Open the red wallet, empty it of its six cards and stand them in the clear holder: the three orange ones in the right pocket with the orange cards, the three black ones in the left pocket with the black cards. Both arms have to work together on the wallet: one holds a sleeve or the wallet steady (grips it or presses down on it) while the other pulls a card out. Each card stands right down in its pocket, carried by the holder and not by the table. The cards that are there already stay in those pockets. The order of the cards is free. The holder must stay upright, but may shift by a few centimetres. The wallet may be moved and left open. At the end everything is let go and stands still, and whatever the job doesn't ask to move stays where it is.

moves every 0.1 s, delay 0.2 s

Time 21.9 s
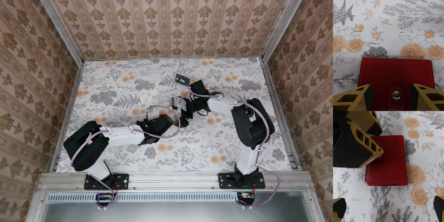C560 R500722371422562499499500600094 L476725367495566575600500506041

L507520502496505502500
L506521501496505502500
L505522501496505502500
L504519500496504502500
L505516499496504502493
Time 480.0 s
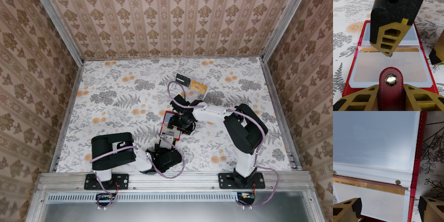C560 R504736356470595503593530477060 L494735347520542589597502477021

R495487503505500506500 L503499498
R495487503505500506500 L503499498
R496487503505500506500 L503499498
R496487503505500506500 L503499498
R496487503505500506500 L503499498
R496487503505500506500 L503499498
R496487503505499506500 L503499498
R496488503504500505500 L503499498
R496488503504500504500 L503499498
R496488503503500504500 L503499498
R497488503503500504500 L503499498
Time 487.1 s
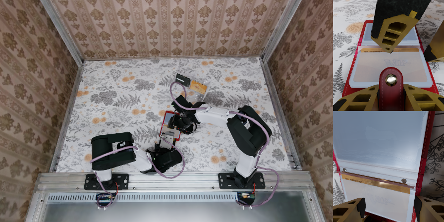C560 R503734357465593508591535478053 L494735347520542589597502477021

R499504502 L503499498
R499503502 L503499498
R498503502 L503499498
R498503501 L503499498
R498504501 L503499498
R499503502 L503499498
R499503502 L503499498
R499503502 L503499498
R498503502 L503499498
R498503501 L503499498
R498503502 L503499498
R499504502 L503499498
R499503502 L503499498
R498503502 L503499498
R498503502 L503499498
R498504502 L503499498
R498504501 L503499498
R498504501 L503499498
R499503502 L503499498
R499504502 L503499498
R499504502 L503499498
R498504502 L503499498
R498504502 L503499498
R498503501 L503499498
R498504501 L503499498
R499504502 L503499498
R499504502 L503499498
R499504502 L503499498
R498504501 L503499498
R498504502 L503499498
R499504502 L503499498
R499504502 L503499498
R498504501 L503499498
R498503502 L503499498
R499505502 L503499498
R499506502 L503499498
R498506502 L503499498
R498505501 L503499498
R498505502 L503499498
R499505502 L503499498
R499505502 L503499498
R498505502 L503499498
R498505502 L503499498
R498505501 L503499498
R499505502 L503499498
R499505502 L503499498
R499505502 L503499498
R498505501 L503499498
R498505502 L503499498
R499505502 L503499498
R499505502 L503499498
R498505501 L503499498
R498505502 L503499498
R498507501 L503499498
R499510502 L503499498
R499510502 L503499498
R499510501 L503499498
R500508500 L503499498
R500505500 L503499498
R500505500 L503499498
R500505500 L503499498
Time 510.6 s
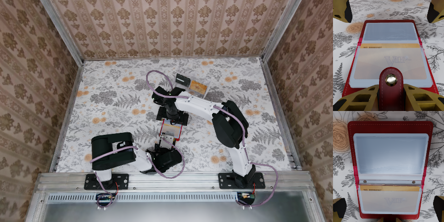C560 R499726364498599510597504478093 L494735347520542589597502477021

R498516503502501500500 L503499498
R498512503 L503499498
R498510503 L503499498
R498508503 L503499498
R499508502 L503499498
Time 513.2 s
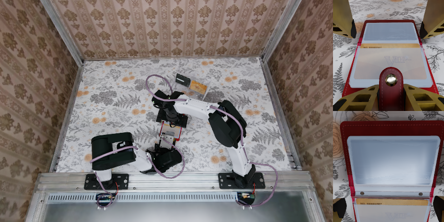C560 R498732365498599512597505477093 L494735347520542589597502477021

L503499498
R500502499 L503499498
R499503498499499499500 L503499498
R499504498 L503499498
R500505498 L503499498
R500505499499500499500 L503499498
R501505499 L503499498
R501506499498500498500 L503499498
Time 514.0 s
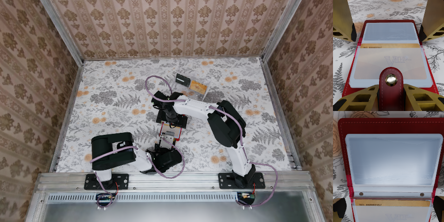C560 R498733364499599512597504478093 L494735347520542589597502477021

R501506499 L503499498
R501506499 L503499498
R500504500 L503499498
R499502500 L503499498
L503499498
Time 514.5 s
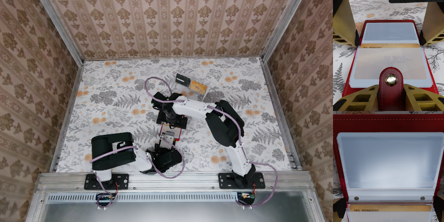C560 R498735364500599511597502478093 L494735347520542589597502477021

R500502499 L503499498
R501502499 L503499498
R501502499 L503499498
R501502499 L503499498
L503499498
L503499498
L503499498
L503499498
L503499498
L503499498
L503499498
L503499498
L503499498
R500500500499500500495 L503499498
R500500500499500500495 L503499498
R499500500500500500490 L503499498
R499499501500500500490 L503499498
R499498501500500500490 L503499498
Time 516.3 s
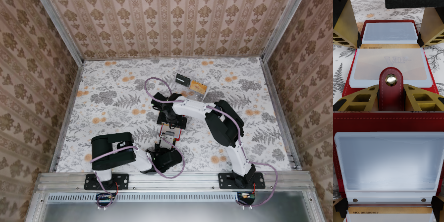C560 R498736364501599510597502478087 L494735347520542589597502477021

R499498500500500500490 L503499498
R499498500500500500495 L503499498
R499498500500500500495 L503499498
R499498500500500500495 L503499498
R499498501500500500505 L503499498
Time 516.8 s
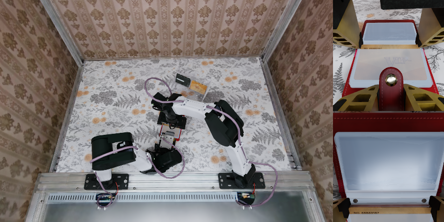C560 R498736364501599510597502478084 L494735347520542589597502477021

L503499498
L503499498
L503499498
R499498501 L503499498
L503499498
L503499498
L503499498
L503499498
L503499498
L503499498
L503499498
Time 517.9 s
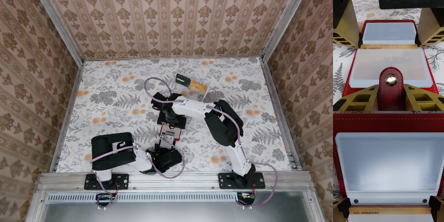C560 R498736364501599510597502478084 L494735347520542589597502477021

R501497503 L503499498
R502496506 L503499498
R502496508 L503499498
R502496510 L503499498
R502496513 L503499498
R503496515 L503499498
R503497517 L503499498
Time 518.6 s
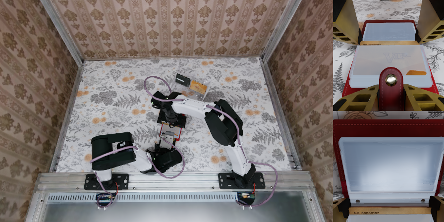C560 R498735365502599510597501478084 L494735347520542589597502477021

R503497518 L503499498
R505497525 L503499498
R507495531 L503499498
R508495533504500501500 L503499498
R510494536506500500500 L503499498
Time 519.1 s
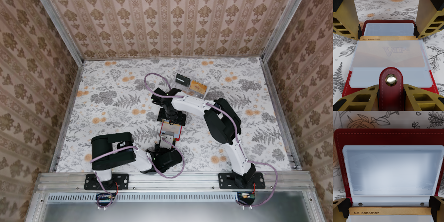C560 R498734367501600505598500479084 L494735347520542589597501478021

R510493538508501500500 L503499498
R508494531507500500500 L503499498
R504496519505499500500 L502499498
R502497515503498501500 L502499498
R502497516503498501500 L502499498
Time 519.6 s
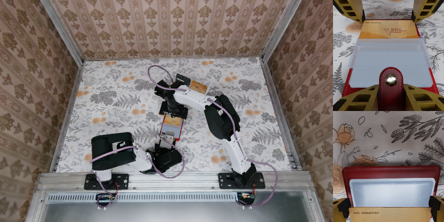C560 R501733376501600507597501477084 L495735347520542589597501477021

R503496519503499501500 L502499498
R504496521504499501500 L502499498
R504496520504500501500 L502499498
R505497519505500501500 L502499498
R505497518505501501500 L502499498
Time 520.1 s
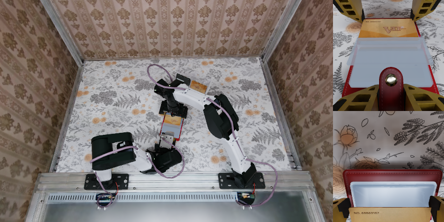C560 R501733376501600505598500479084 L495735347520542589597501477021

R505497517505501501500 L502499498
R505497517505501501500 L502499499
R504497517505501501500 L502499498
R504497517505500501500 L502499498
R504497517505500501500 L502499498
R503497516506500501500 L502499499
R503497516506501501500 L502499498
R503497516505501501500 L502499498
R504498515505500500500 L502499498
R504498515505500500500 L502499498
R503498515505500501500 L502499498
R503498515505500501500 L502499499
R503498515505500501500 L502499498
R503498514505500501500 L502499499
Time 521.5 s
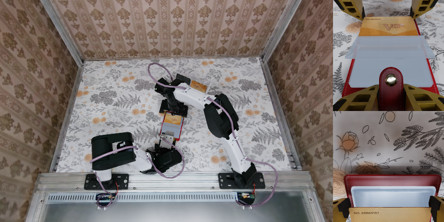C560 R501732378501600506598500479084 L495735347520542589597501477021

R502498513505500501500 L502499498
R501498510504500501500 L502499498
R500498507 L502499498
R499498505 L502499499
R499499504 L502499499
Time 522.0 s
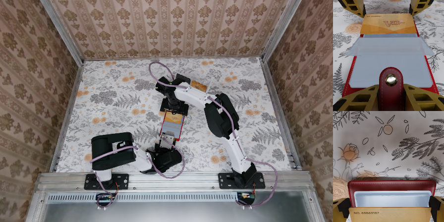C560 R502732380502600509597500478084 L495735347520542589597502477021

R499499504 L502499498
R499498504 L502499498
R499499504 L502499499
R499499504 L502499499
R499499504 L502499498
R499498504 L502499499
R499498504 L502499499
R499499504 L502499498
R501487508506500499500 L502499499
R504476511511502497500 L502499499
R505465514516503495500 L502499499
R508457515518504495500 L502499498
R510453514521505494500 L502499499
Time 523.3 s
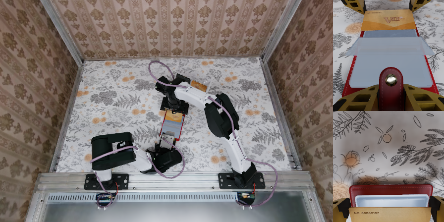C560 R503731382505599513597499477084 L495735347520542589597503476021

R513450514523505494500 L502499499
R516451514524505494500 L502499498
R519455515525506494500 L502499498
R521461514525506493500 L502499498
R520464515525506493500 L502499499
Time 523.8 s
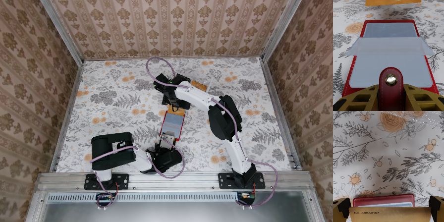C560 R507721388516593533596494473084 L495735347520542589597503476021

R518462516526506494500 L502499499
R517460517527506494500 L502499498
R518458518528506495500 L502499498
R517457517528506495500 L502499499
R519460518529506494500 L502499499
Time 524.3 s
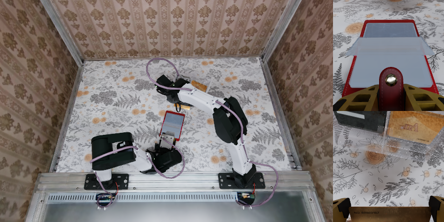C560 R514714393529580553593489466084 L495735347520542589597503476021

R519462520529506494500 L502499499
R520465520530505493500 L502499499
R521464521530505493500 L502499498
R523462522531506493500 L502499499
R522459523532506493500 L502499499
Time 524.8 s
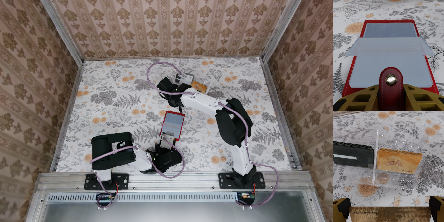C560 R521708399540559570590489458084 L495735347520542589597503476021

R524457523532506494500 L502499498
R525456523532507494500 L502499498
R521461521526506497500 L502499499
R516465518520504501500 L502499499
R513474516514503503500 L502499498
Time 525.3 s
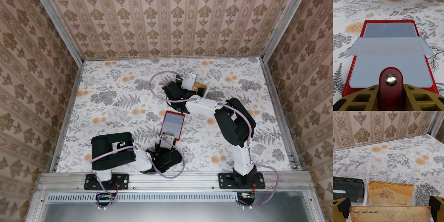C560 R528705407549532581587489452084 L495735347520542589597503476021

R513485513510502502500 L502499499
R512493511506501501500 L502499499
R511499509504501501500 L502499498
R509504508 L502499498
R506506505 L502499499
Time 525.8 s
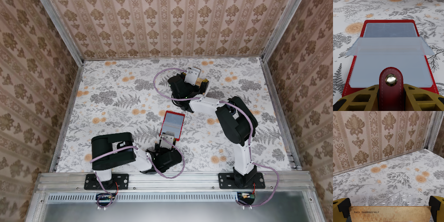C560 R532699413551521583586496449084 L495735347520542589597503476021

R505507506 L502499499
R504506506 L502499499
R505506508 L502499498
R505507508 L502499498
R503505506501497501500 L502499499
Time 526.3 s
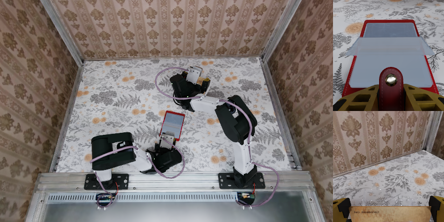C560 R534700415553520583585496447084 L495735347520542589597503476021

R501503504502497502500 L502499499
R500502503502497502500 L502499498
R500504502501497502500 L502499499
R500505501 L502499499
R500505501 L502499499
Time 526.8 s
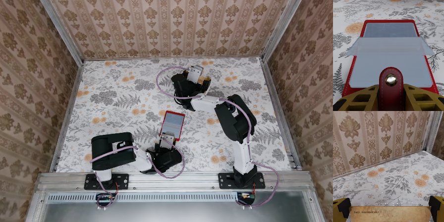C560 R535700417553520583585496447084 L495735347520542589597503476021

R501505501 L502499498
R501505501 L502499498
R501505501 L502499499
R501505501 L502499499
R501505501 L502499499
R501504501 L502499499
L502499498
L502499498
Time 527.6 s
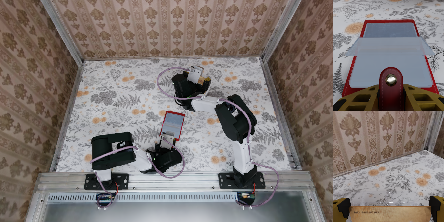C560 R535701417551520583585497448084 L495735347520542589597503476021

L502499499
L502499499
L502499499
L502499498
R501502500 L502499498
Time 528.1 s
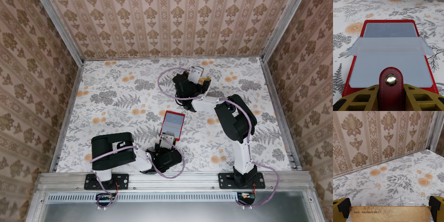C560 R535702417550520584586498449084 L495735347520542589597503476021

R501505501 L502499499
R502508502 L502499499
R502510503 L502499498
R501513502 L502499499
R500514501 L502499499
R499513500 L502499498
R499512500 L502499498
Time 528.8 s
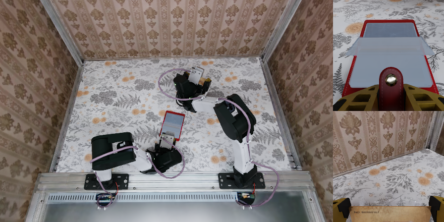C560 R536704418550520584586498449084 L495735347520542589597503476021

R498512499 L502499498
R498512499 L502499499
R498510499 L502499499
R498509499 L502499498
R498510499 L502499499
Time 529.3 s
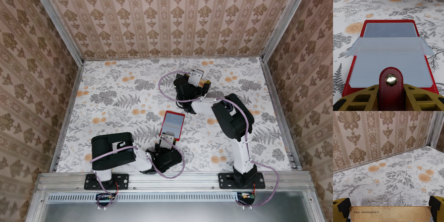C560 R536707417550520584586498449084 L495735347520542589597503476021

R497509499 L502499499
R498507499 L502499499
R498505499 L502499498
R498503500 L502499498
R498503500 L502499499
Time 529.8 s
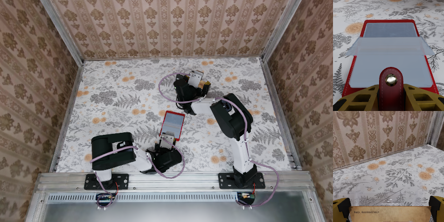C560 R536709417550520584586498449084 L495735347520542589597503476021

R498503500 L502499499
R498503500 L502499498
R498504499 L502499498
R499503500 L502499499
L502499499
L502499498
L502499498
L502499498
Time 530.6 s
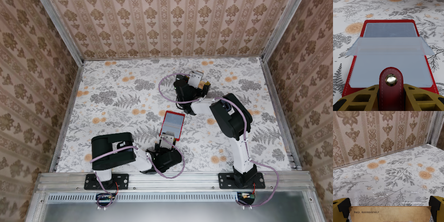C560 R536710417551521584586497449084 L495735347520542589597503476021

L502499499
L502499499
L502499498
L502499499
L502499498
R500500500 L502499499
R500502500 L502499499
R500503500 L502499498
R500504499 L502499498
R500505499 L502499499
R500506498 L502499499
R500507497 L502499499
R500508496 L502499498
R500508496 L502499498
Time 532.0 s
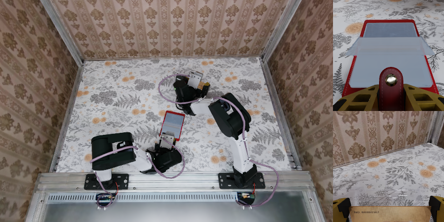C560 R536712418551520584586497449084 L495735347520542589597503476021

R499509495 L502499499
R499506496 L502499499
R499504496 L502499499
R499502496 L502499498
R499501496 L502499498
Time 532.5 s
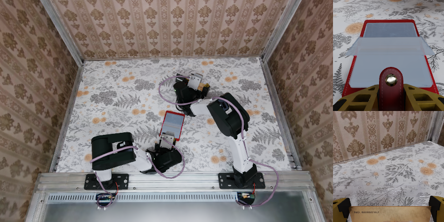C560 R536715417551521584586497449084 L495735347520542589597503476021

R499502496 L502499499
R499502496 L502499499
R499502496 L502499499
R499502496 L502499498
R499502496 L502499498
R499502496 L502499499
R499501497 L502499499
L502499499
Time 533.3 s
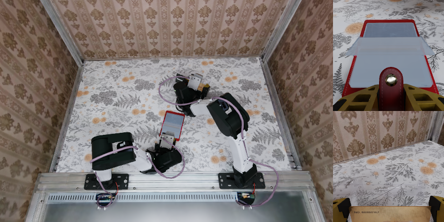C560 R536715417550521584586497449084 L495735347520542589597503476021

L502499498
L502499499
R501499499500501499514 L502499499
R500500499500501499511 L502499498
R500500500500500500507 L502499499
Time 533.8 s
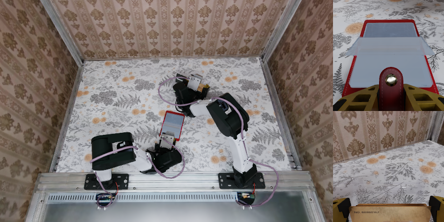C560 R536715417551520584586498449085 L495735347520542589597503476021

L502499499
L502499499
L502499499
L502499499
L502499498
R497497495 L502499498
R493495490 L502499499
R490492485 L502499499
R490488482 L502499498
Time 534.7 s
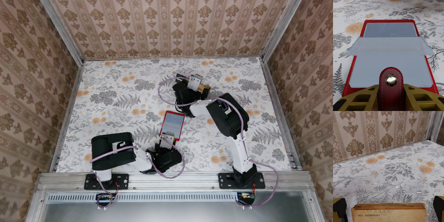C560 R535715416551520584586498448093 L495735347520542589597503476021

R491480478 L502499498
R491471474 L502499499
R490463472502503500500 L502499499
R490459470502503500500 L502499499
R496467479502503500500 L502499499
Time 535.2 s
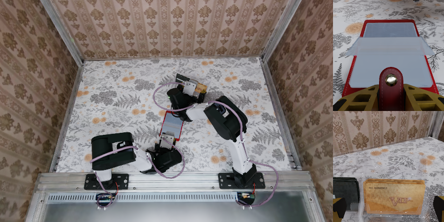C560 R529716409549521584587496450093 L495735347520542589597503476021

R503475488501503499500 L502499498
R507479496501503500500 L502499499
R507479499501503500500 L502499499
R506478499502503500500 L502499498
R505477500502503501500 L502499498
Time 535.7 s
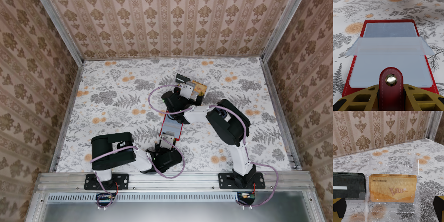C560 R526712403549521584587496450093 L495735347520542589597503476021

R505477500503502501500 L502499499
R504476501503502501500 L502499499
R504476501503502501500 L502499499
R504476501503502501500 L502499499
R504476501503502501500 L502499498
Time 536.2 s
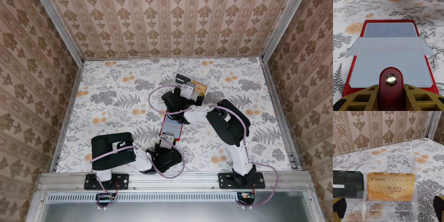C560 R526712402550522584586495450093 L495735347520542589597503476021

R504476501503502501500 L502499498
R504476501503502501500 L502499499
R503478501503502501500 L502499499
R502483502 L502499499
R501491502 L502499499
R501498501 L502499498
L502499498
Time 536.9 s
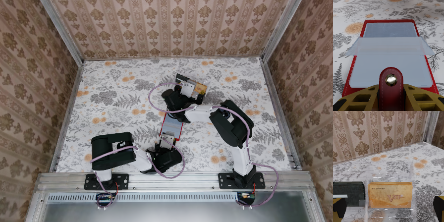C560 R527707402551520584586498449093 L495735347520542589597503476021

L502499499
R498499495495495504495 L502499499
R496500489492491508495 L502499498
R493501484488487512494 L502499498
R493507480486484515500 L502499499
R490518478483482514500 L502499499
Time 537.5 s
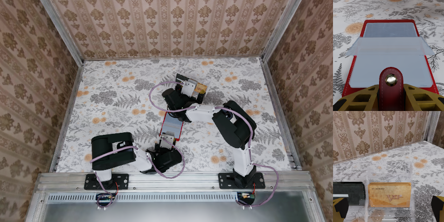C560 R527704401548523585587500451088 L495735347520542589597503476021

R488524476481481514500 L502499498
R486525476481480514500 L502499498
R486523475481480514500 L502499499
R486521475481480515500 L502499499
R486520476481481515500 L502499498
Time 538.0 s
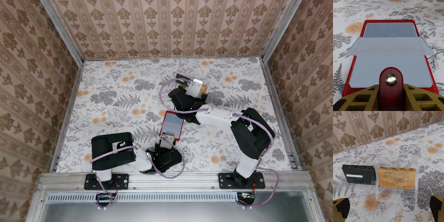C560 R525703394527542587594511466086 L495735347520542589597503476021

R486523475481480516495 L502499498
R488526474481481515495 L502499499
R489527473481481515492 L502499499
R486525473482481516494 L502499498
R485523473482481517500 L502499498
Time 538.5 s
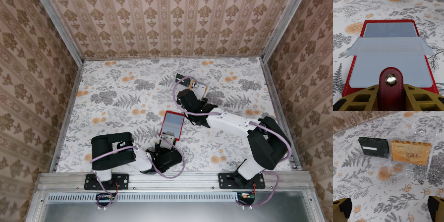C560 R522705386500559581596523483080 L495735347520542589597503476021

R485522472482480517500 L502499499
R484521472482480517500 L502499499
R484520470483479517500 L502499499
R483519469483479517500 L502499498
R483518469483478517500 L502499498
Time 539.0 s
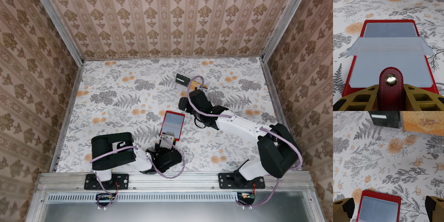C560 R520709379476570567592538494076 L495735347520542589597503476021

R483516469484478517500 L502499499
R483514468484477517500 L502499499
R481515466484476518500 L502499498
R480515465485476519500 L502499498
R480517464485476520500 L502499499
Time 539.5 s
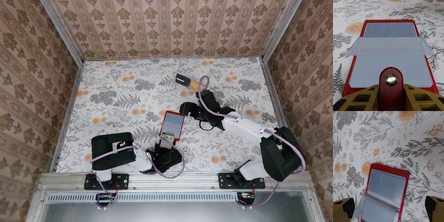C560 R519714371453574548584554500076 L495735347520542589597503476021

R479517465485476521500 L502499499
R478515468486476522500 L502499499
R478515470486476521500 L502499499
R481512475489480517500 L502499498
R483509476491482517500 L502499498
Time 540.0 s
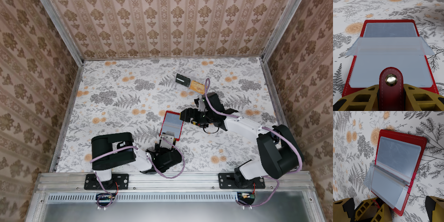C560 R515719361432569524572569504076 L495735347520542589597503476021

R486508477492483516500 L502499499
R488509477491484515500 L502499499
R490509479492486514500 L502499499
R490508483494488512500 L502499499
R490507487496491510500 L502499499
